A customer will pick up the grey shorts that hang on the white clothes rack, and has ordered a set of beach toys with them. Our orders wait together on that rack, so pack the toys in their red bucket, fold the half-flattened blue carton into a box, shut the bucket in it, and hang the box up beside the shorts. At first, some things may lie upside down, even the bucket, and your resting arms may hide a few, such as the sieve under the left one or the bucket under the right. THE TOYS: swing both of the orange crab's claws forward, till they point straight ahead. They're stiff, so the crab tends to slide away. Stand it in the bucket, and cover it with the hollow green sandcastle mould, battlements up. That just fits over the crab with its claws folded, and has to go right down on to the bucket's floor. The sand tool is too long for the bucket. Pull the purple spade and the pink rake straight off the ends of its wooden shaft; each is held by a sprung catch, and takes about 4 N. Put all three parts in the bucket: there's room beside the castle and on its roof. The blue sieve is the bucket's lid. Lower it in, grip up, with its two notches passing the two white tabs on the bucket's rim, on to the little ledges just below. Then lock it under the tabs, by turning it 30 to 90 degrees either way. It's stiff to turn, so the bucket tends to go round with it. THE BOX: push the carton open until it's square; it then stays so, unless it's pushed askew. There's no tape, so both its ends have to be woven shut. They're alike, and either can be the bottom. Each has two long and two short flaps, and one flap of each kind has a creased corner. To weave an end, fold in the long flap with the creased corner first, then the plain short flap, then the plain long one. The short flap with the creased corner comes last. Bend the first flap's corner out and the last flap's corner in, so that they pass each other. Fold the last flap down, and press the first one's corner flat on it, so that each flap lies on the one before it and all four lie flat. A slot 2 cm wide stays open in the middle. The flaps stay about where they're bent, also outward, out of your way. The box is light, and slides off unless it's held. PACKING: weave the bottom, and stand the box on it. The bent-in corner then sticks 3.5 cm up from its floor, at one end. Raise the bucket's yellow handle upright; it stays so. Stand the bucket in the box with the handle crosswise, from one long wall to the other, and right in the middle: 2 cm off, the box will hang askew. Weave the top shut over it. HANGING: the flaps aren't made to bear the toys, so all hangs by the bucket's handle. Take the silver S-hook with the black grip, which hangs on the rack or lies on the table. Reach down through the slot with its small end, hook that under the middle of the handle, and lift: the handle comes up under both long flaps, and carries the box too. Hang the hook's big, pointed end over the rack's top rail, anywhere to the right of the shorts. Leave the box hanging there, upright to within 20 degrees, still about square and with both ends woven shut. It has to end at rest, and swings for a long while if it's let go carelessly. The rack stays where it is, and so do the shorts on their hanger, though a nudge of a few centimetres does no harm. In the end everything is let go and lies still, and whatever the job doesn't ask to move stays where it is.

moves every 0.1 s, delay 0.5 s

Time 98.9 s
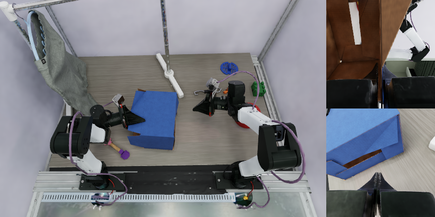C560 R531704372408529527537535586000 L474700356595502531502400500003

R499502502 L502507501
R499502502 L502507501
R499502501 L502507501
R499502501 L502507501
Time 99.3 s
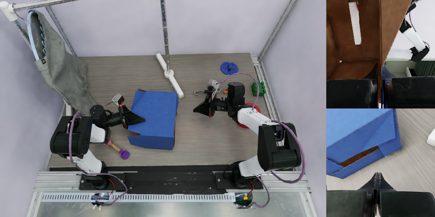C560 R531706372409531529539535585000 L474700356595502531502400500003

R499502501 L502507501
R499502501 L502507501
R499502501 L502507501
R499502501 L502507501
R499502501 L502507501
R500503500 L502507501
R500503500 L502507501
R500502500 L502507501
R499502499 L502507501
R508503498497503496500 L502492500500501503498
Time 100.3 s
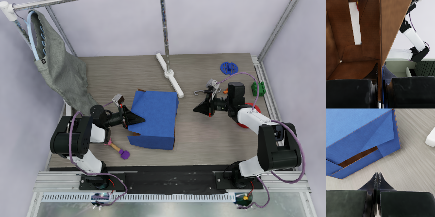C560 R532706372410531530540534585000 L474700356595502531502400500003

R516505496496507491500 L502477498503503504498
R522506495495510488500 L502466497504505505498
R531503494495513484514 L502459501507507509498
R537502493494515481507 L502457503510510512498
R542503491493516478508 L502458500513513515498
R544503491492517476500 L503461493513516517498
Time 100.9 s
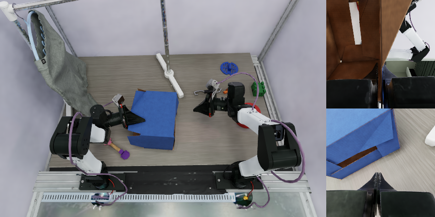C560 R532707372410532530541535584000 L474700356595503531503400500003

R544502490491518477500 L506468480513518518498
R543502489489519478500 L509469471514520519498
R543502488488520479507 L512475463516520519498
R543501488488520479507 L513483459516519520498
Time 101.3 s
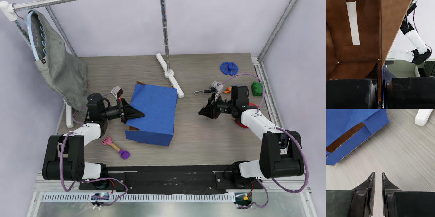C560 R540709370420546538556533576008 L473690358595510529513401493003

R544499488489520479508 L513492458516518519498
R544498488490521479500 L512492459518517519498
R544498488491520479506 L512488463521516518498
R544498488491520479500 L512485465524515517498
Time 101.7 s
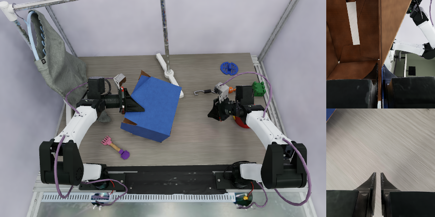C560 R551712367439565545573526563008 L475680357595525518528407477003

R545497489491520478500 L512483468525515516498
R545497489491520478500 L512483470525514515498
R545497489491520478500 L512484473523513515498
R546500488491520477500 L513484475522512515498
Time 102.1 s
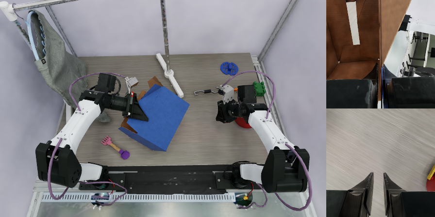C560 R562714364461580546587515547016 L480681345590543502541417462003

R544507491493519479500 L514484477521510514498
R542513495495518480500 L515485478520509514498
R529509497497511486500 L515488480520508513498
R517505497498505492500 L516490481519507513498
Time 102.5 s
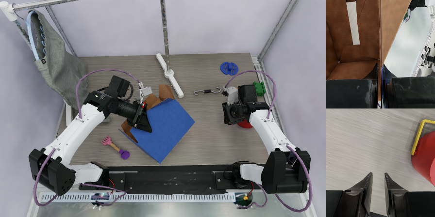C560 R573715361485589544595501532019 L485681333580560494546434441003

R509500498499502496500 L515497485520507513498
R506497499500501497500 L515502488520507512498
R506498499 L511509497520507511498
R506497499 L509514505520507510498
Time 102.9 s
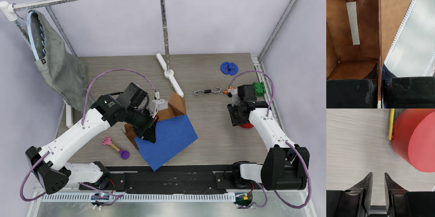C560 R583718359507592538597485518019 L489681321566575492544453423003

R506497499 L508517511521508510498
R506497499 L507519512521510510498
R506498499 L507513510516508506498
R506498499 L509512511513507501498
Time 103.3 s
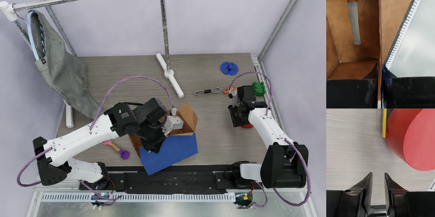C560 R585719358511592537597482516019 L492686312546589495536477410003

R505498499 L512508512511505496498
R504498499 L514509512510505494498
R504498499 L515506510509504494498
R504498499 L514504508507501493498
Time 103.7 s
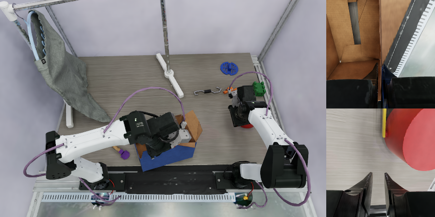C560 R585719358511592537597482516019 L492693312533594503528493404003

R504498499 L513504505504500493498
R504498499 L512504502502498493498
R504498499 L511504501501497493498
R503498499 L510503500500497493498
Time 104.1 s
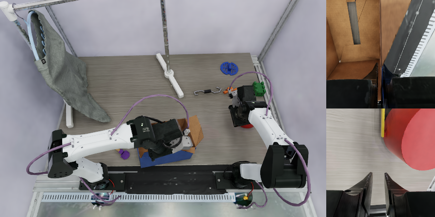C560 R585719358512592537597481516019 L492699313530595507521501402003

R502498500 L508501500500497495498
R501498500 L506500500500497496498
L506500501500497497498
L506500501500497497498
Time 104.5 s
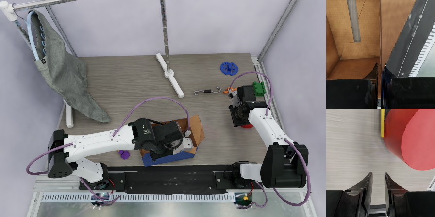C560 R585719358512592537597481516019 L493701314531595509519503402003

L506501501500497497498
L506501501500497497498
L506501501500497497498
L506501501500497497498
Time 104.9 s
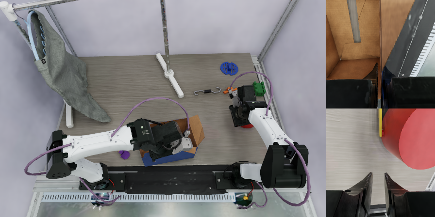C560 R586719358513592537597480515019 L493701314533594509519503402003

L506501500500497497498
L506501500500497497498
L506500501500497497498
L506500501500497497498
L506500501500497497498
R500498501 L506501500500497497498
R500498501 L506501501500497497498
R500498501 L506500501500497497498
R500498502 L506501501500497497498
R500499502 L506501501500497497498
L506501501500497497498
L506501501500497497498
L506501500500498497498
L506501500500498497498
L506500501500497497498
L506500501500497497498
L506501501500497497498
L506501500500497497498
L506500500500497497498
R499500509496502500500 L506501501500497497524
R498500517492505501500 L506501501500497497524
R497501526488505501500 L506500501500497497521
R496506525486505502500 L508497501501497495500
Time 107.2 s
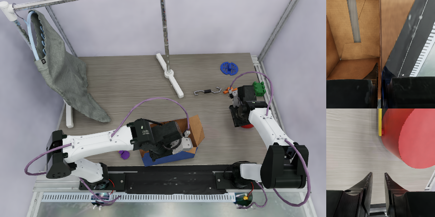C560 R586719358513592537597480515019 L493701314533594509519503402003

R495508521485505502500 L507485501500497496500
R494507518485504502500 L505474501500497497500
R493507518485504502500 L505463501500497497500
R493508517484504502500 L507453501501497496500
R493513511484504502500 L507452501501497495500
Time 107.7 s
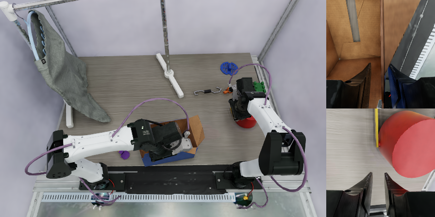C560 R586717368514594531597481514019 L492702314532594509519503402025

R494517504485503502500 L504458500500497496500
R494519496486503501500 L502465499500497497500
R494515491489502501500 L501474499500497498500
R494510492492501501500 L503476500500497497500
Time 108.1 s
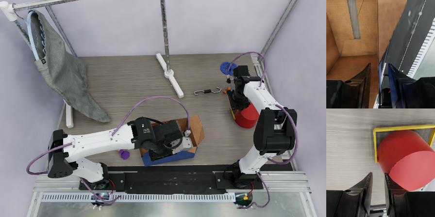C560 R586717377514596522598483513019 L492698314530595508519503402025

R496507492494501501500 L505477500501497496500
R496505493495500501500 L507477500501497494500
R496506493496500501500 L507477501501497493500
R495507493496499501500 L507478500501497493500
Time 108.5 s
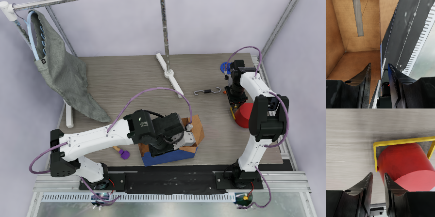C560 R585721382514598512598484513019 L493688314531595508519503402025

R496508493496499500500 L508477501501497493500
R496508493496499500500 L509477501501497493500
R496508493496499500500 L508480501501497494500
R497508493496499500500 L507483501501497494500
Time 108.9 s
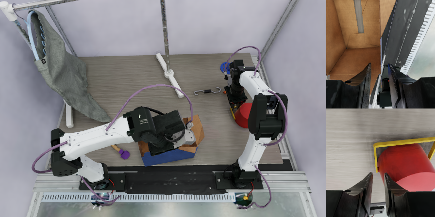C560 R585721382514598511598484513019 L493684314530595508519502402025

R496508493496499500500 L507486500501497494500
R496508493496499500500 L507487500501497494500
R496508493496499500500 L508487501501497494500
R497508493496499500500 L508487501501497494500
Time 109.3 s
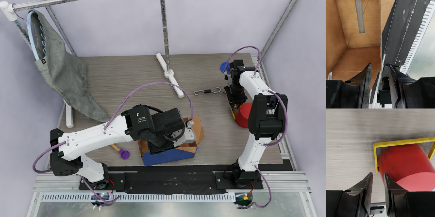C560 R585721382514598511598484513019 L493682314531595508519503402025

R496508493496499500500 L509486501501497493500
R497507493496499500500 L509486501501497493500
R497508493496499500500 L509486501501497493500
R497507493496499500500 L509486501501497493500
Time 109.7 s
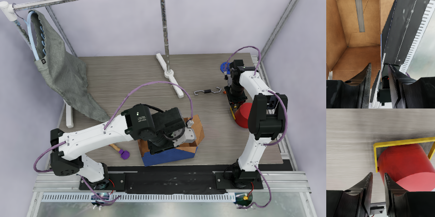C560 R585721382514598511598484513019 L493681314530595508519502402025

R497507493496499500500 L509486501501497493500
R497508493496499500500 L508486501501497493500
R497508493496499500500 L508488501501498494500
R497508493496499500500 L505492500501498495500
R497508493496499500500 L504495500501499496500
R497507493496499500500 L504495500501499496500
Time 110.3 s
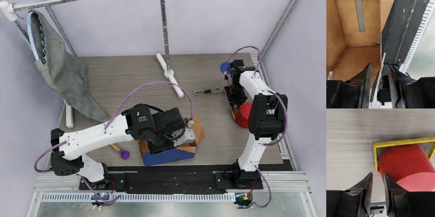C560 R585721382514598511598484513019 L493681314530595508519502402025

R497507493496499500500 L504495500501499496500
R497506494497499500500 L504495500501499497500
R498505494497500500500 L504495500501499496500
R498505494497500500500 L504495500501499496500
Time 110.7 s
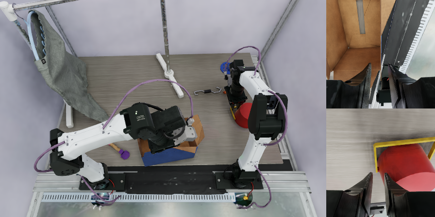C560 R585721382514598511598484513019 L494679314532594509520502402025

R498505494497500500500 L504495500501499496500
R498505494497500500500 L504495500501499496500
R498504494 L504495500501499496500
R498504494 L504495500501499496500
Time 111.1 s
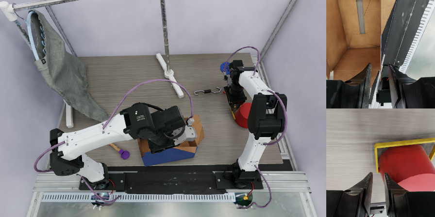C560 R585722382514598510598485513019 L494679314532594509520502402025

R499503494 L503495500501499497500
R500502495 L502496500
R500502495 L501496500
R500502495 L501496500
R500502495 L501496500
R500508499499500500500 L499490515507501495505
R500515503499499500500 L498485530514503492505
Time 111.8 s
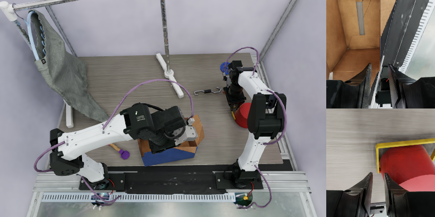C560 R585722382514599509598485514019 L494679314533594509521502402025

R500516504 L498484531515503492500
R501517506 L496486541519504491508
R501515505 L495493546521504493508
R501511505 L496499541518504495506
R502512504 L496504543520504494507
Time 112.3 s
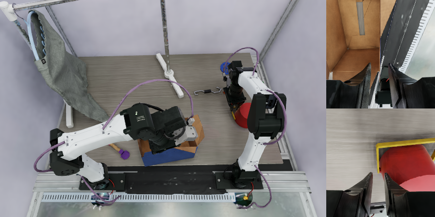C560 R585723382514599509598485514019 L495679315534593510521503402028

R502514504501499500500 L498508544521505492507
R503516504 L498516547523505490505
R504517504 L500517548524506488500
R503510502 L507516538519507489500
